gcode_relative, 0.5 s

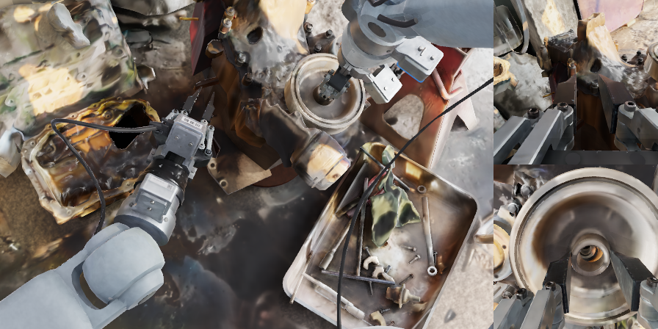R 516 -290 406, 20 10 -97, -56 83 -3, 36. L 525 -74 497, 79 -59 -18, -61 -74 -27, 20. Camera 104 6 1195, 38 -13 -92, -33 -94 0

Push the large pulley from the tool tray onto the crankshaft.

T1 G91 G1 X-0.2 Y0.3 Z-2.8 A0.0 B-0.1 C0.0 S0.0
